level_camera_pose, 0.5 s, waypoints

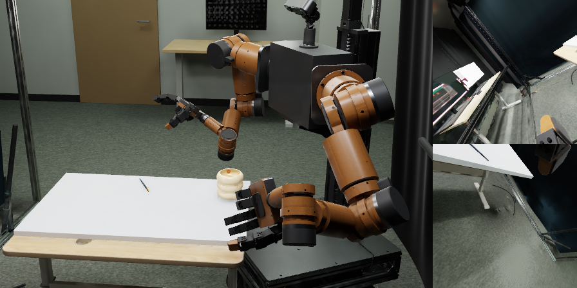R -233 718 2280, -74 61 -29, 35 -2 -93, 150, tips -94 -46 167, -184 -207 116, -160 -231 112, -38 -91 42, -19 -109 35. L 32 721 1249, -87 35 -35, -38 -3 92, 151, tips -94 46 167, -183 207 115, -159 231 111, -37 91 42, -19 109 34. Camera 879, 0 34 94, 100 0 0
R442680820426561471535498407150t500500500i500500500m500500500r500500500l500500500 L508680562413535465462497592151t500500500i500500500m500500500r500500500l500500500

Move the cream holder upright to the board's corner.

L508679576418547468463499593151
